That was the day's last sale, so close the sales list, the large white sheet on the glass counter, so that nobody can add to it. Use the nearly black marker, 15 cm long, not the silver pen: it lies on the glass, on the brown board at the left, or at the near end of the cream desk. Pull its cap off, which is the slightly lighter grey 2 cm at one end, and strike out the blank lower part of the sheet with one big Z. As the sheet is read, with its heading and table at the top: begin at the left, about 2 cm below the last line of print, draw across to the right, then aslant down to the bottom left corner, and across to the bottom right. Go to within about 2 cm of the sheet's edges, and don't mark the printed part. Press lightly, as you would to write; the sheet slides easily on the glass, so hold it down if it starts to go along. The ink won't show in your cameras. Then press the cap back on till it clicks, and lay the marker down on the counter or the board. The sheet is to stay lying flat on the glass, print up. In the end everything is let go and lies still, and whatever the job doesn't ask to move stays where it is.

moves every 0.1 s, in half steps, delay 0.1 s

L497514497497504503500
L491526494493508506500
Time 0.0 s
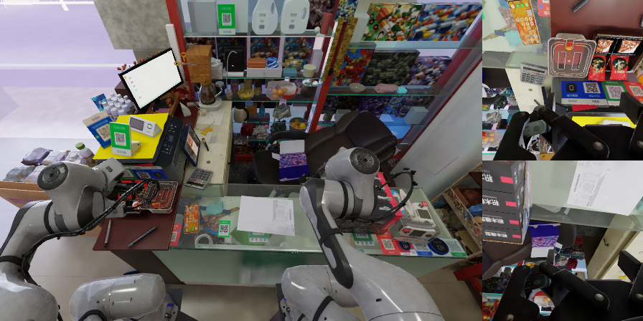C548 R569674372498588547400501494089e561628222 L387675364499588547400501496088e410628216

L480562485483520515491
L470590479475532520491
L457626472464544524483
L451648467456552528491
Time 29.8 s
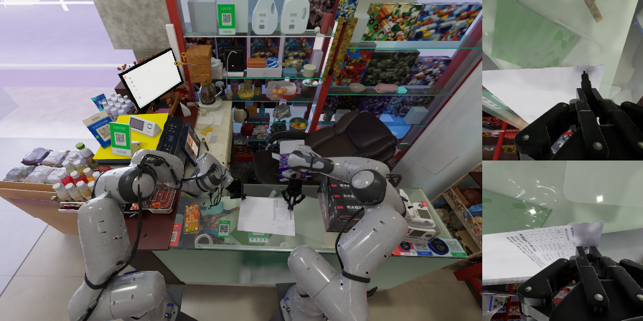C548 R563765392482573435595497470014e608651340 L500759407559580484521504598015e407634343

R481546510501502509490 L509524493504504495490
R481546510501502509490 L510524476504504495490
R481546510501502509490 L507524455504504495490
R481546510501502509490 L503524439504504495490
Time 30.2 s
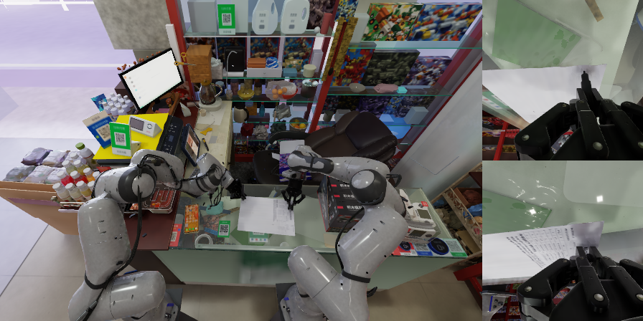C548 R563765392482573435595497470014e608651340 L501759406559579484522503598015e406634342

R481546510501502509490 L498524426
R481546510501502509490 L494522420
R481546510501502509490 L489520416
R481546510501502509490 L488520413
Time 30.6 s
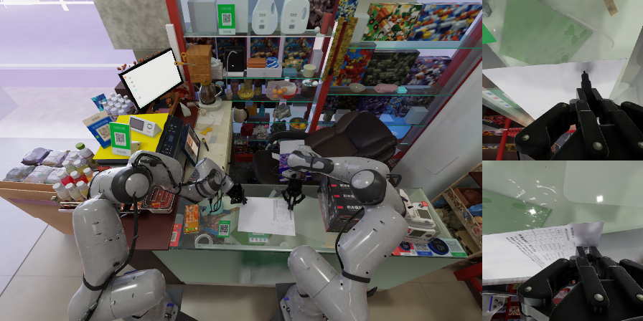C548 R563765392482573435595497470014e608651340 L502759398560579484522503597015e404632341

R481546510501502509490 L485518414
R481546510501502509490 L484518416
R481546510501502509490 L484516418
R481546510501502509490 L483518420
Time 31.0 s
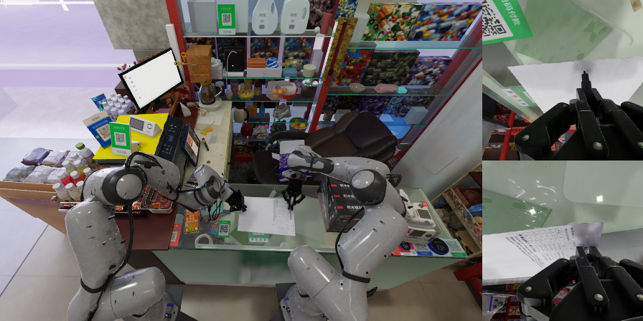C548 R563765392482573435595497470014e608651340 L501759387560578484522503597015e402629338

R481546510501502509490 L485516420
R481546510501502509490 L485514425e492482484
R481546510501502509490 L487512443e497486486
R481546510501502509490 L486510449
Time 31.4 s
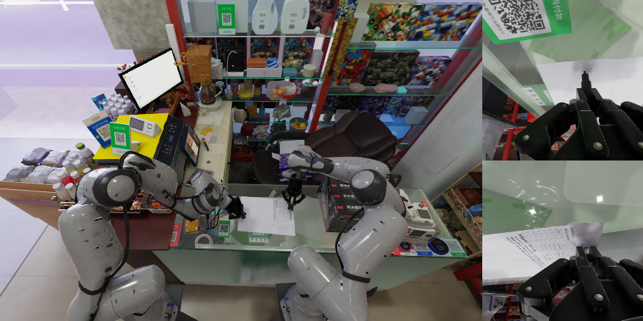C548 R563765392482573435595497470014e608651340 L500759377560578484522503597015e400626335

R481546510501502509490 L488508456
R481546510501502509490 L490508461
R481546510501502509490 L491506468
R481546510501502509490 L492506477
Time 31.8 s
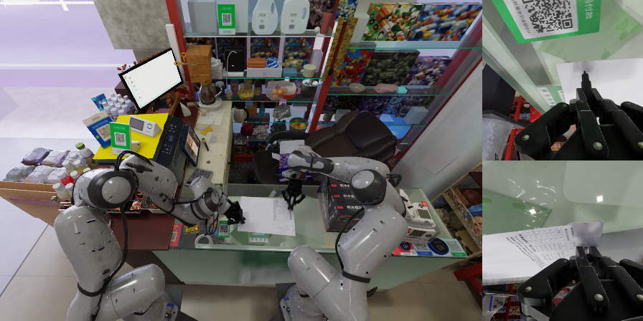C548 R563765392482573435595497470014e608651340 L499759370560578483523504597015e399624333

R481546510501502509490 L495506481
R481546510501502509490 L496504483
R481546510501502509490 L497504481
R481546510501502509490 L497504481
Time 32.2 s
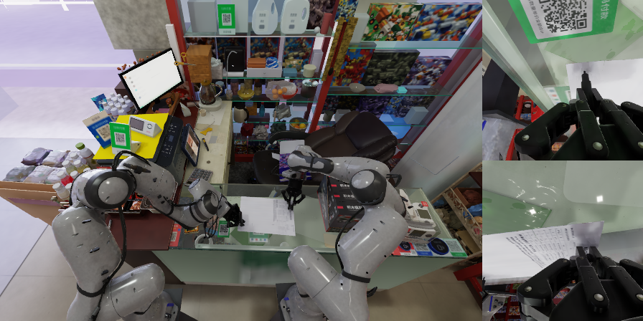C548 R563765392482573435595497470014e608651340 L498759367560578483523504597015e398624332

R481546510501502509490 L496504488
R481546510501502509490 L498502495
R481546510501502509490
R481546510501502509490
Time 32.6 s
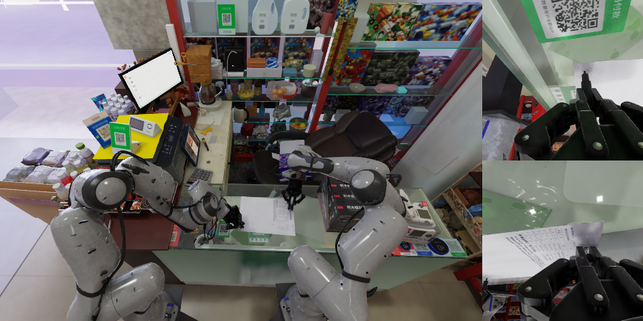C548 R563765392482573435595497470014e608651340 L498759365560578483523504597015e398623332

R481546510501502509490 L500500500500500500490
R481546510501502509490
R481546510501502509490
R481546510501502509490
R481546510501502509490
R481546510501502509490 Le499502502
R481546510501502509490 Le499502502
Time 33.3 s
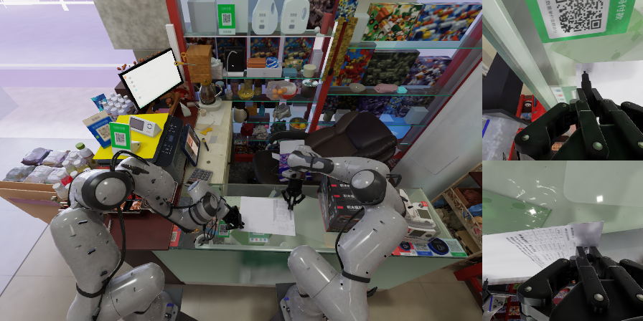C548 R563765392482573435595497470014e608651340 L497759364560578483522505597015e398623332

R481546510501502509490 L503500503
R481546510501502509490 L503500503
R481546510501502509490 L503500503
R481546510501502509490 L503500503
R481546510501502509490 L503500503
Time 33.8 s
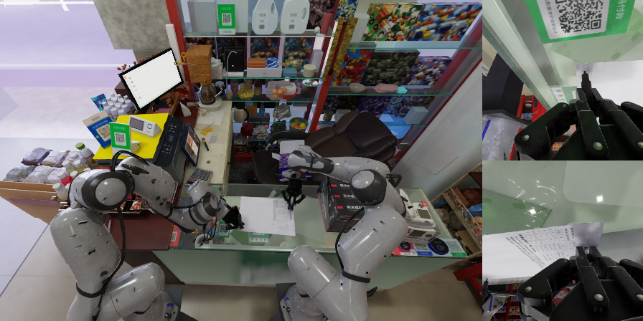C548 R563765392482573435595497470014e608651340 L497759364560578483523504597015e398623332

R481546510501502509490 L503500503
R481546510501502509490 L503500503
R481546510501502509490 L503500503
R481546510501502509490 L503500503
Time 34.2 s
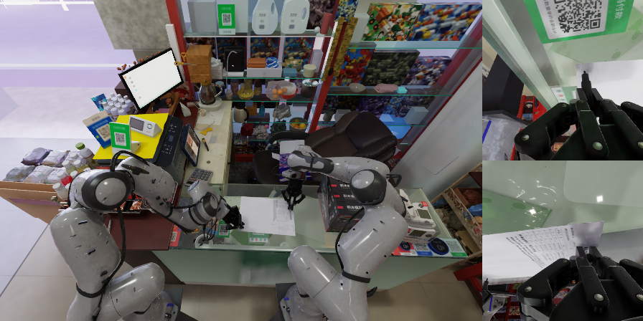C548 R563765392482573435595497470014e608651340 L497759364559578482523504597015e398623332

R481546510501502509490 L502500505
R481546510501502509490 L502500505
R481546510501502509490 L502500505
R481546510501502509490 L502500505
R481546510501502509490 L502500505
R481546510501502509490 L502500505
R481546510501502509490
R481546510501502509490
R481546510501502509490
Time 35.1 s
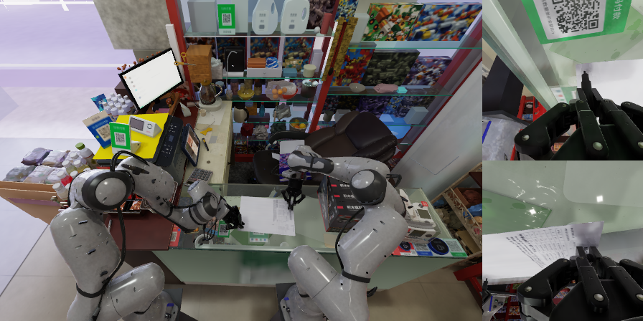C548 R563765392482573435595497470014e608651340 L497759365559579483524504597015e398623332

R481546510501502509490
R481546510501502509490
R481546510501502509490
R484540508501502507490 L503494499
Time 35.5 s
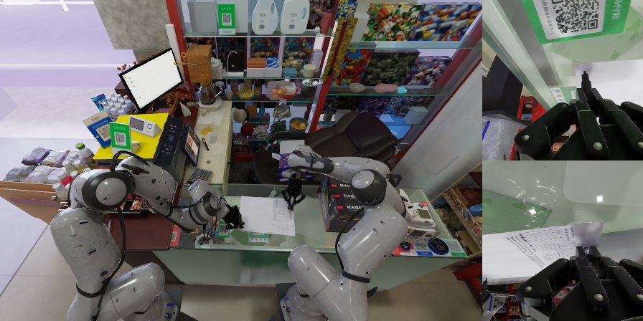C548 R563765392482573435595497470014e608651340 L497759365559579483523504597015e398623331

R486534507500502506490 L501486498
R491514505500502504490 L501468498498498499490
R495494502499500502490 L501448498
R486466498502508501490 L497436503487480501490
R474440496503514499490e520476467 L487430506474466505490
R435420491507538499490e526450441 L477438510456440508490
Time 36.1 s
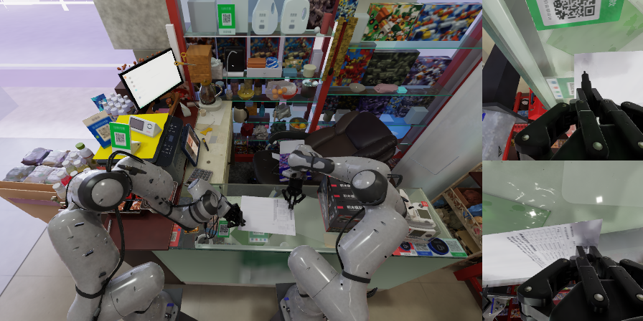C548 R563763393481575436594495467014e610649337 L499753367562577484515508599015e397621329

R403408484512558496490 L471446514441422508490
R362410479516584498490 L470456516430408508490
R339414471516600498490 L471460518422400507490
R327420464511612500490e511402377 L473462519418396506490
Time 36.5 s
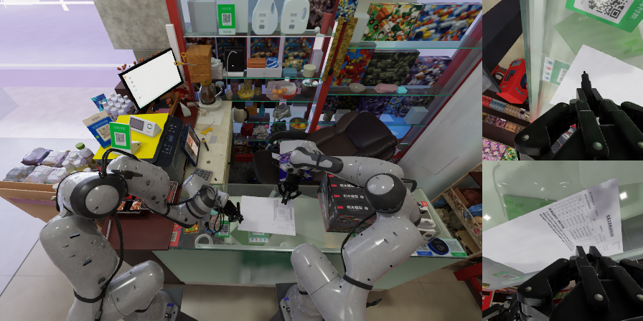C548 R550752394466579450580497440014e613643329 L496749370564575487478534591015e398616324

R326424462507618503490e503410380 L473462524416396505490
R338434462501612509490 L474462526413396501490
R355440465498604514490 L476462527412396499490
R392456473497580514490 L476462527410398498490
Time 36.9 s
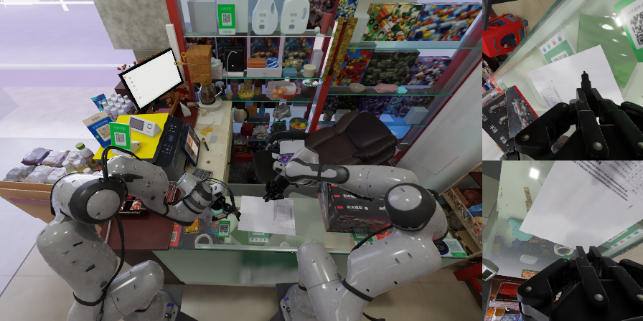C548 R522739391442580484529502404014e614631314 L492746374569572492435566537015e400613319

R425466483497558512490 L479462526411398496490
R459478494497536507490 L479460526409400495490
R479484504500520506490 L481460527408400493490
R490486509500512506490 L481458527407402490490
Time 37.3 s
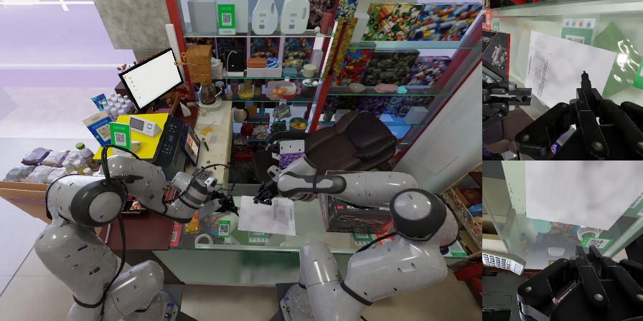C548 R513737388438578496508501400014e613627309 L489744378572570496431569477015e401612317

R493486512502508505490 L482458529405402490490
R494486510502506505490 L482458529404404487490
R492486510502504505490 L482458529404406487490
R487488506 L489460528411414485490
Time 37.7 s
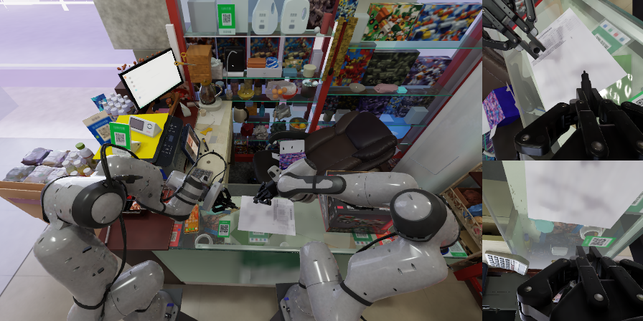C548 R513736389437577498504501400014e613627308 L486740384575566500466539414015e401611316

R485492505 L497460524417422486490
R471496501 L512464518439442486490e518488482
R459498501 L525468512455458488490e521492485
R444500499 L530472506475476492490
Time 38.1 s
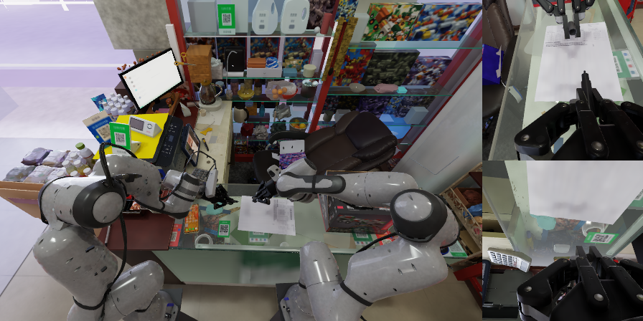C548 R511735389436577499503501400014e612626309 L485738387578563503500505400015e402611315

R435502500 L533474503487486495490
R446504500 L523476501496494494490
R460506503 L514480502500496496490
R479508504 L506482502
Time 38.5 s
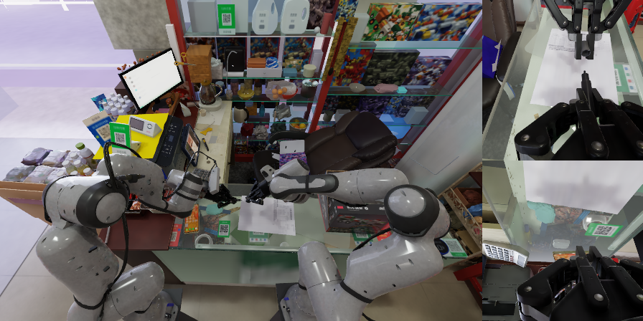C548 R502734388435576499504502400014e610626313 L489737387578562502504499400015e403611316

R493508508 L503484503
R499508508 L504484502
R499508508 L504484502
R499508508 L504484500
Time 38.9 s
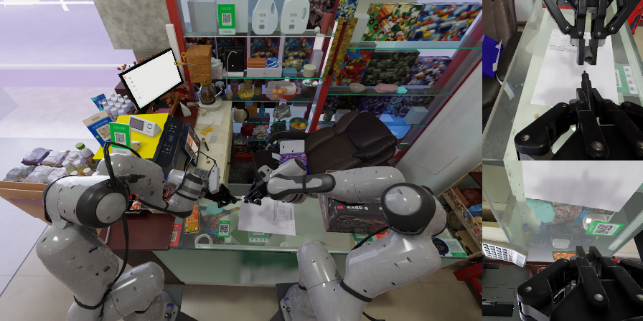C548 R501734388436577499504502400014e609625314 L489737388578562503505498400015e403611316

R497506507 L503486499
R497504507 L502490496
R497502507 L500496496
R498500506 L498500495
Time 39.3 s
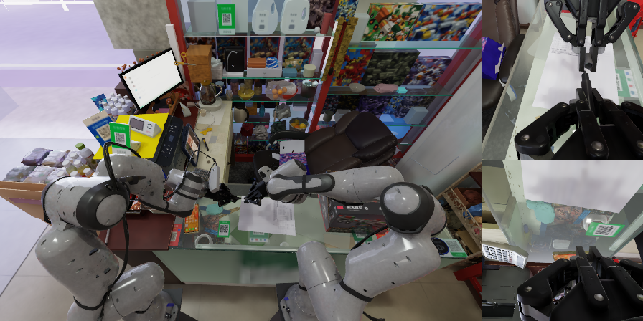C548 R501735388436577499504501400014e608626314 L490734388579561504506499400015e404610315

R498500504 L498504495
L496506494
L496506494
L498504495
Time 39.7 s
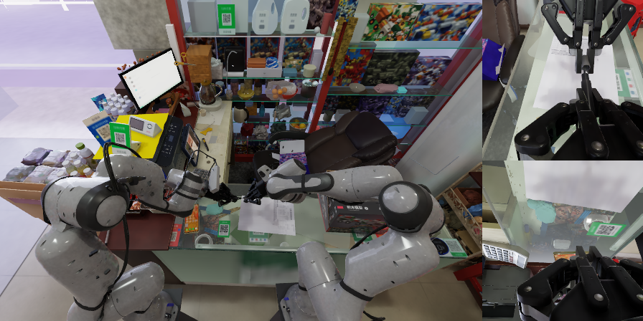C548 R501735389436577499504502400014e608626315 L490734388579561504505500400015e404610314

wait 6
R498500499 L501500503
L504500502
R494500500 L506500502
R492500499 L508500501
R487500499 L514500502
